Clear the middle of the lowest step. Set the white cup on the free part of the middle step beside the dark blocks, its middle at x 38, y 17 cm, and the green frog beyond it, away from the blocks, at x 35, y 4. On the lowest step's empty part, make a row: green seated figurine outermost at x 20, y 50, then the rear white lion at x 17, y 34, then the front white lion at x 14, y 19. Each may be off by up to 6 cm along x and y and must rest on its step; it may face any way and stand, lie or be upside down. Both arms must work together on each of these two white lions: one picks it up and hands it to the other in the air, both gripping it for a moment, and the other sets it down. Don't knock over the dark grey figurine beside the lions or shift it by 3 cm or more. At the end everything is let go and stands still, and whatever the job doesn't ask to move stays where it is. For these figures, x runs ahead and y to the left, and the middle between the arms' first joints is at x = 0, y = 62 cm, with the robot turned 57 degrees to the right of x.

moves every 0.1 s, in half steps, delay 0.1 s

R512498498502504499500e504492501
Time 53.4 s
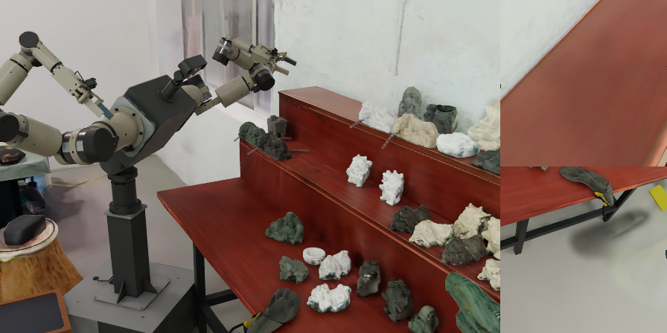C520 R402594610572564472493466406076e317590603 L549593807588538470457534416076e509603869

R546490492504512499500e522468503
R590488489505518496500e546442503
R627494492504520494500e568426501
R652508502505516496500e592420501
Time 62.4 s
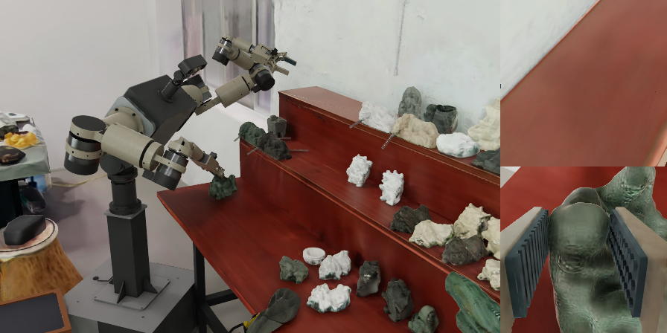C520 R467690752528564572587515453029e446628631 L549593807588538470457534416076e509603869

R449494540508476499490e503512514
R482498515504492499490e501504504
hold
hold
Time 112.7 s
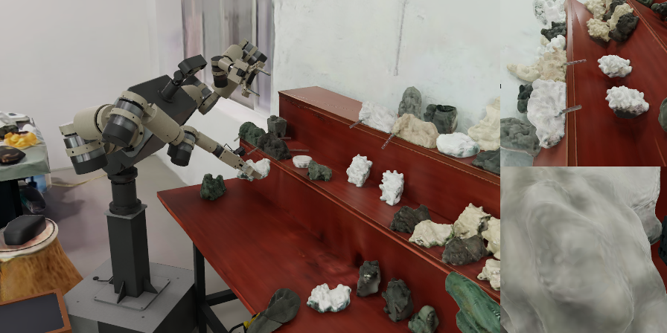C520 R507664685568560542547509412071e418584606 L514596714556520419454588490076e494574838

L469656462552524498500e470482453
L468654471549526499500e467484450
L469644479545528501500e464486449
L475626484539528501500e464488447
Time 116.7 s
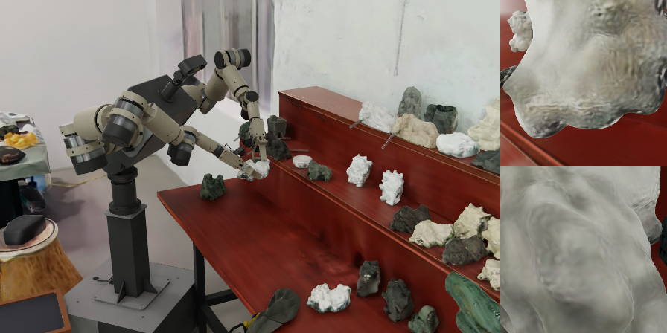C520 R507664685568560542547509412071e418584606 L511660685511562423481578560076e475581797

hold
hold
L500500500500500500460
L500500500500500500460
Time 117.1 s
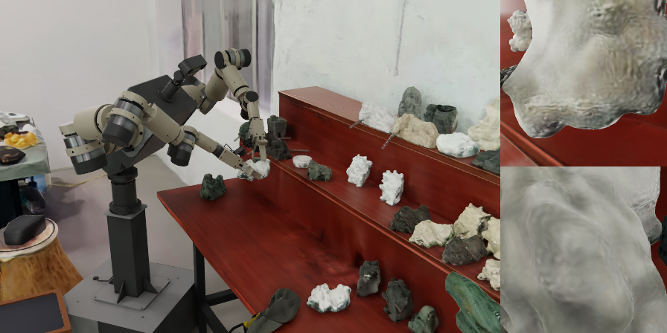C520 R507664685568560542547509412071e418584606 L511660685511562423481578560072e475581797

L500500500500500500460
L500500500500500500460
L500500500500500500460
L500500500500500500460
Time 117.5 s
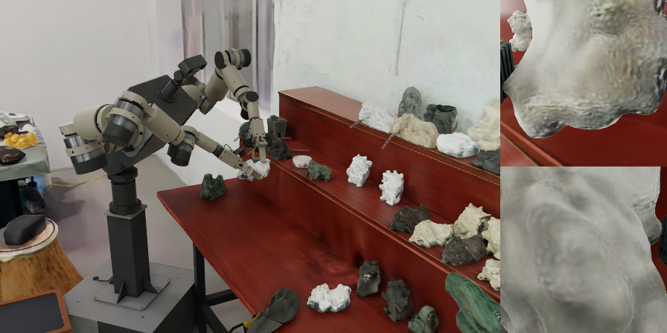C520 R507664685568560542547509412071e418584606 L511660685511562423481578560065e475581797

hold
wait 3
R500500500500498500514
R500500500500498500505
R500500500500500500505
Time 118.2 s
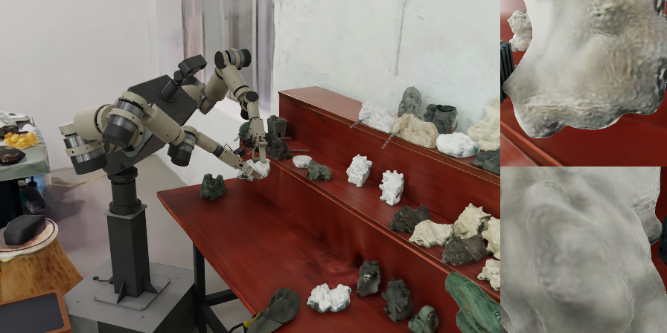C520 R507664685568560542547509412072e418584606 L511660685511562423481578560065e475581797

hold
hold
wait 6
R484484485e476484492
R446448458e423450477
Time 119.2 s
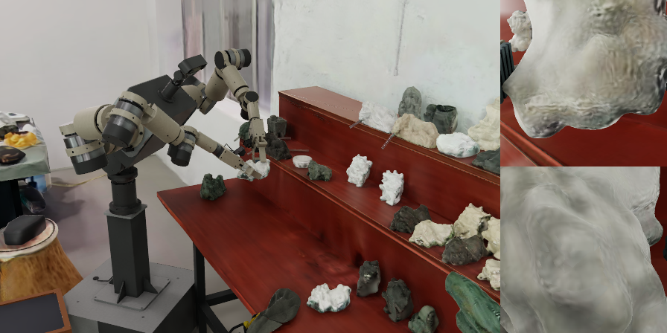C520 R506664684568560542547509412075e416583605 L511660685511563423481578560065e475581797

R418422445e383434470
R430436460e398452478
R470470483e456482490
R495494498
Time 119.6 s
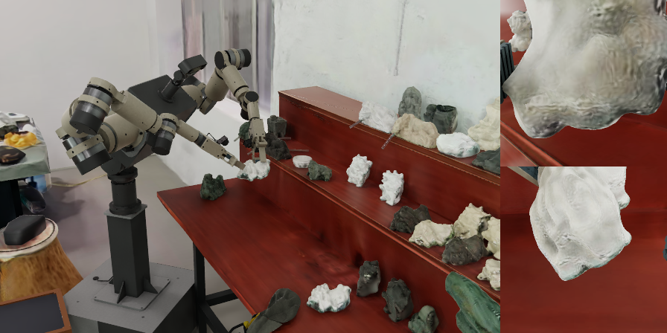C520 R492652676568560542547509412075e399574601 L511660685511563423481578560065e475581797

hold
hold
hold
L496514508504498501490e497500497
L482550526512492504490e497500499
